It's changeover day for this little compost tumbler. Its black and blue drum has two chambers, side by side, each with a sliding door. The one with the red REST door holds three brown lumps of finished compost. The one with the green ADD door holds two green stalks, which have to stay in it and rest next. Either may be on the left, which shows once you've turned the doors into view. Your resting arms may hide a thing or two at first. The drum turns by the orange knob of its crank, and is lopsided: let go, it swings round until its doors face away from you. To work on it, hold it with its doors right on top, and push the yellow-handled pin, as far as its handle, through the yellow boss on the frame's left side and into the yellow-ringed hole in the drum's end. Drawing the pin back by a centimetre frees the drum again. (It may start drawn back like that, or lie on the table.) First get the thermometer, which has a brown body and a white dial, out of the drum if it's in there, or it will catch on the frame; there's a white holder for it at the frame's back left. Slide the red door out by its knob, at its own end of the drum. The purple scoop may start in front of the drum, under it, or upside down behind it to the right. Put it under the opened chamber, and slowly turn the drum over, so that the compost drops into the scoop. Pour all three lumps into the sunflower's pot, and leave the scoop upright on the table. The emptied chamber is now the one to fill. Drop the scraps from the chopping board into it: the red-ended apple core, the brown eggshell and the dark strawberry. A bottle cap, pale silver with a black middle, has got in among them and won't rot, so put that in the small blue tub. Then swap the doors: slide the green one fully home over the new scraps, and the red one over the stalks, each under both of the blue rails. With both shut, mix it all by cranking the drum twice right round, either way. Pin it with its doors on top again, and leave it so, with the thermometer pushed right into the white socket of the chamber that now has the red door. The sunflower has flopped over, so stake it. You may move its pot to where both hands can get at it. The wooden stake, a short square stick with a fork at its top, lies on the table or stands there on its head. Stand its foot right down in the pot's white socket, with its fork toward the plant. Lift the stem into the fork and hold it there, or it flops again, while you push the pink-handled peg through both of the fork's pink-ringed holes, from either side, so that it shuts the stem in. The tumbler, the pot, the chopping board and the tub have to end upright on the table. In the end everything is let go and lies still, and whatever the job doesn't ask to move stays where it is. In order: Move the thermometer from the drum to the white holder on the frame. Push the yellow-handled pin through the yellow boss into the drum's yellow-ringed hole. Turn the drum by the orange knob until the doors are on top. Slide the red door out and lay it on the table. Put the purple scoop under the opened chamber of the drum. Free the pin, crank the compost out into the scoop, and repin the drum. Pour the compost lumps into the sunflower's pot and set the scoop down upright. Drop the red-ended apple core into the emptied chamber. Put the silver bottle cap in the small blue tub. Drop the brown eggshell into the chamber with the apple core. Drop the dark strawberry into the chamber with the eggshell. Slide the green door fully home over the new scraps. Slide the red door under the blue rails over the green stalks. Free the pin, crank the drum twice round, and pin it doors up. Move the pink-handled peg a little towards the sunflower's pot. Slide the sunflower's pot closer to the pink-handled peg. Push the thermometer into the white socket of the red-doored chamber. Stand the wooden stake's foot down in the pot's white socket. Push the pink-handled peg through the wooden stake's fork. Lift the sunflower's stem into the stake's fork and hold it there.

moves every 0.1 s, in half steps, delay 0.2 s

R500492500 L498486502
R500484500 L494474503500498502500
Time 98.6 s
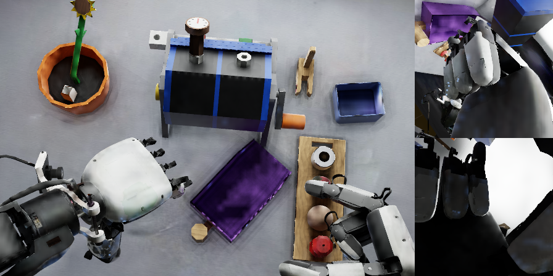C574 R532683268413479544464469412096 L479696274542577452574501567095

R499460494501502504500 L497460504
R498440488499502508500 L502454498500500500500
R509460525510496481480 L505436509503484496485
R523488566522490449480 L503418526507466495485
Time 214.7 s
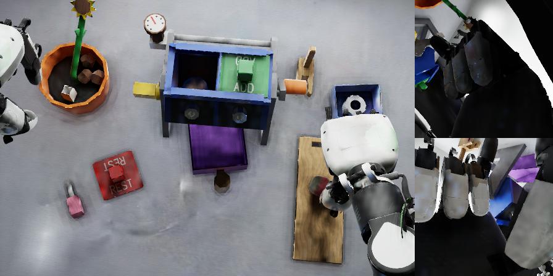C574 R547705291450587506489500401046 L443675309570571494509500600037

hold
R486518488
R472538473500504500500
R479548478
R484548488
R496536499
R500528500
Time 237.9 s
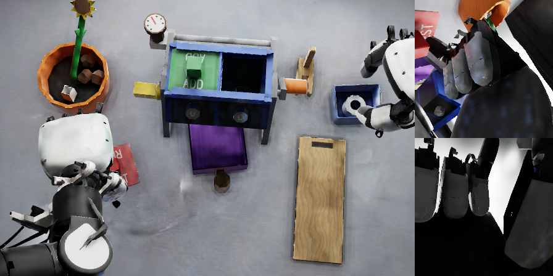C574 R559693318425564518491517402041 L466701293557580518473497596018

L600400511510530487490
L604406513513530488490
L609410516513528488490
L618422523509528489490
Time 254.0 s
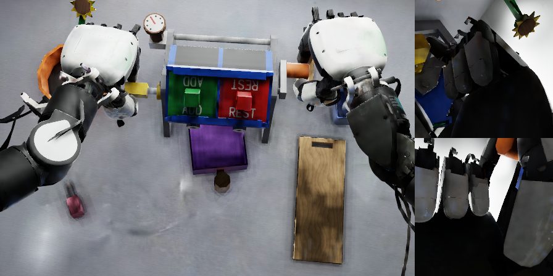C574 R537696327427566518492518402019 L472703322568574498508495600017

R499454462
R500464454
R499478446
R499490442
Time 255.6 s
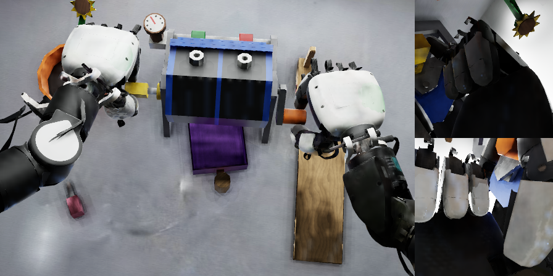C574 R535703312425564519491519402019 L472703322567574498508495600017

R502494550
R502482550
R502468544
R503456538
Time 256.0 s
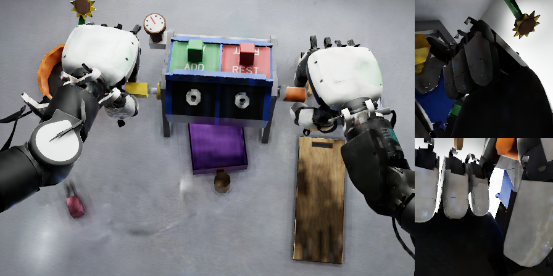C574 R536704321425564519491518402019 L472703322567574498508495600017

R501446524
R500436516
R500432502
R498434486
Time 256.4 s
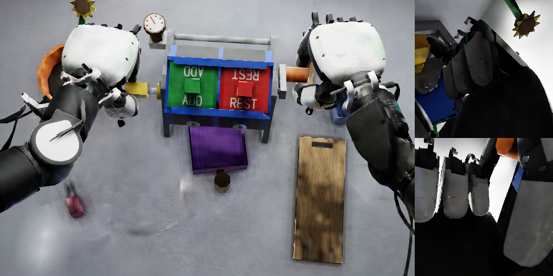C574 R537699327426565517491517402019 L472703322567574498508495600017

R498446470
R499454460
R500468452
R499478446
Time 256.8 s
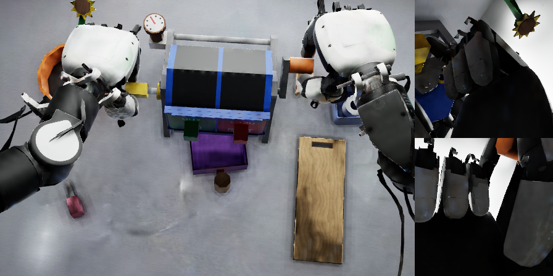C574 R536687323426565519492519402019 L472703322567574498508495600017

R499496442
R499508442
R499524448
R500534454
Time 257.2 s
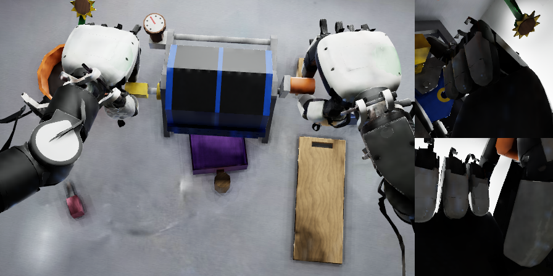C574 R536686315426564519491519402019 L472703322567574498508495600017

R500546466
R499554476
R501556494
R503556508
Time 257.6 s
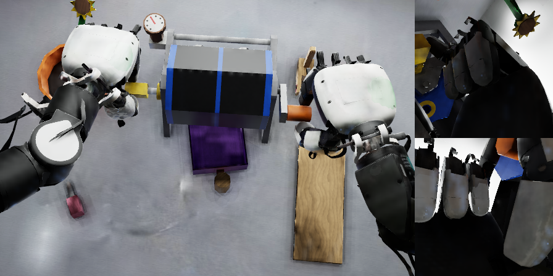C574 R535693308425564519491519402019 L472703322567574498508495600017

R501550522
R502544532
R503532542
R502520548
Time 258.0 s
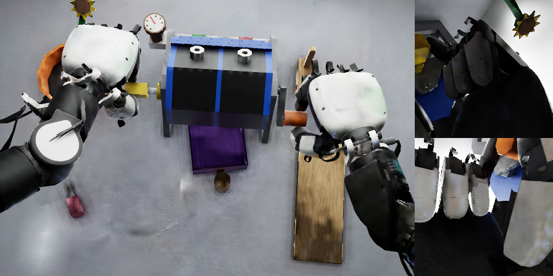C574 R535702310425563519491519402019 L472703322567574498508495600017

R502504550
R504494548
R503484538
R502480530
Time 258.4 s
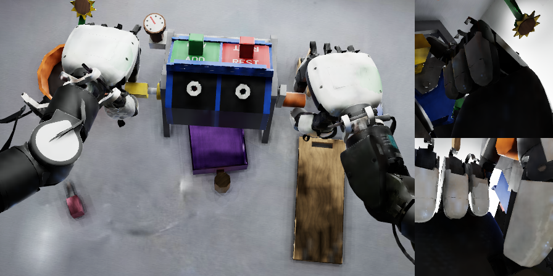C574 R536705319425564519491518402019 L472703322567574498508495600017

R502488516
R501492508
R500496502
hold
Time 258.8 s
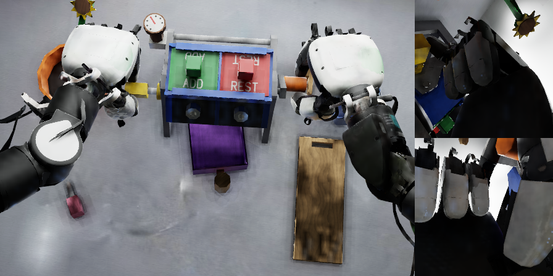C574 R536703324425564518491518402019 L472703322567574498508495600017

hold
R500496502
hold
hold
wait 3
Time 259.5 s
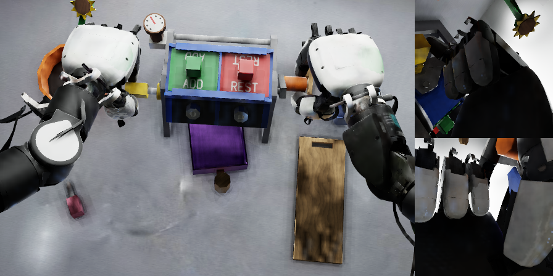C574 R536703324425564518491517402019 L472703322567574498508495600017

hold
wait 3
L510500499
L518500498
L522500497500500502490
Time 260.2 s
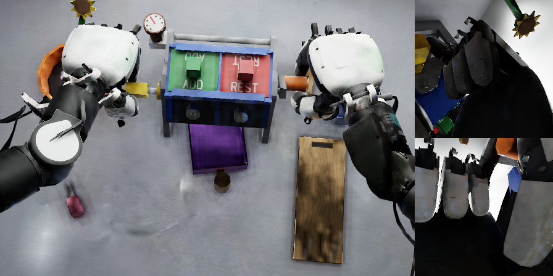C574 R536703324425564518491517402019 L472703322567574498507495600017

L526500497
L524500497
L518500496
L508500497
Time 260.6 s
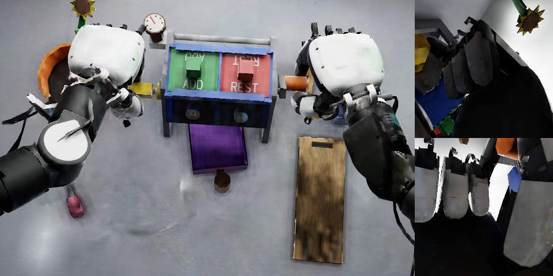C574 R536703324425564518491517402019 L475703322566575499507495600017

L504500499
L506500499
L504500499
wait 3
R500500500500500500529 L502500500500500500526
R502500500500500500529 L502500500500500500526
R502500500500500500522 L500500500500500500517
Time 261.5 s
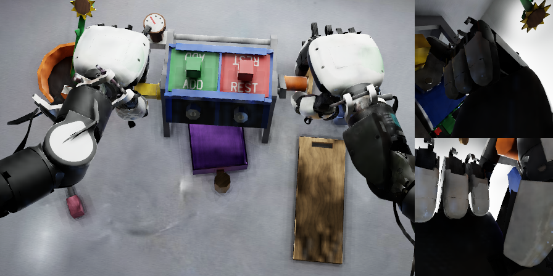C574 R536703324425564518491517402019 L476703322566575499507495600017

R502504498498500500513 L500500500500500500512
R501508496498500500508 L498500500500500500508
R501506496498500500506 L498500500500500500506
R501504496498500500505 L498500500500500500505
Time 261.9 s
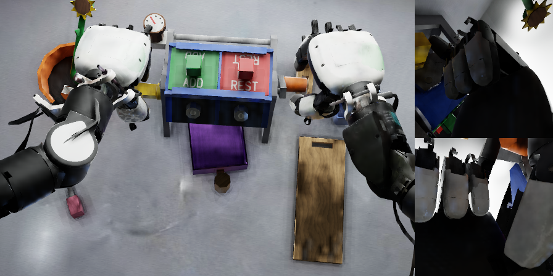C574 R536702325425563519491519402035 L476703322566575499507495600030

R500504498498500500505 L498500500500500500505
R500502500500500500505 L498500500500498500505
L500500500500500500505
L500500500500500500505
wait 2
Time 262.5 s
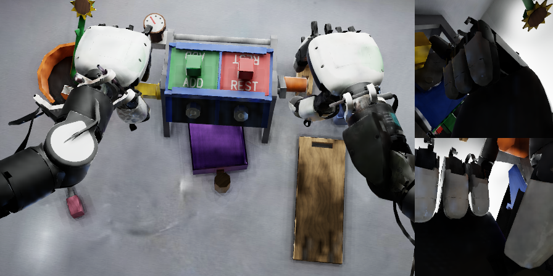C574 R536702324425563518492518402037 L476703321566575499507495600032

L494496499
L490490499
L478476503
L469466506502498498500
L456448500502496504500
L446436491502496512500
L465436462498518518500
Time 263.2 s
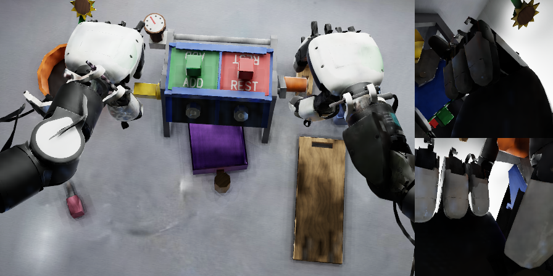C574 R536702324425563518492518402037 L473699321566575498507496600032

L480446438495540523500
L484464421499560522505
L477478416507570521505
L460518410509570523505
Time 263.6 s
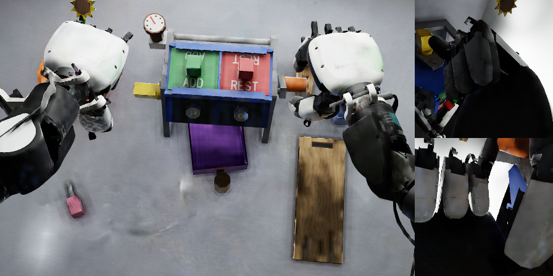C574 R536702324425563518491518402037 L466690312550585484527502596032

L448550406507568525500
L437566403510566531500
L435562405518564528500
L443556421529552519500
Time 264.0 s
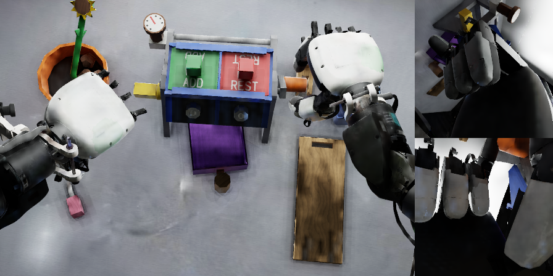C574 R536702324425563518491518402037 L458696294516595472575507566033

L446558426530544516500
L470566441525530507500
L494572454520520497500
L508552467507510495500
